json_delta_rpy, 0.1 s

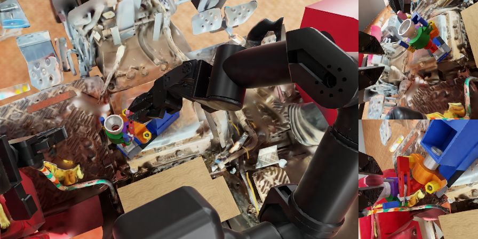R 447 -43 330, 25 66 -71, -93 36 0, 19. L 441 151 378, 50 -50 -71, 34 87 -37, 21. Camera 7 4 1167, 41 -16 -90, -38 -93 0

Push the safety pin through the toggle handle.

{"right": {"position": {"x": 1.1, "y": -1.0, "z": -1.6}, "rotation": {"roll": -0.1, "pitch": -0.1, "yaw": -0.1}, "grip": 0.00}, "left": {"grip": 0.21}}
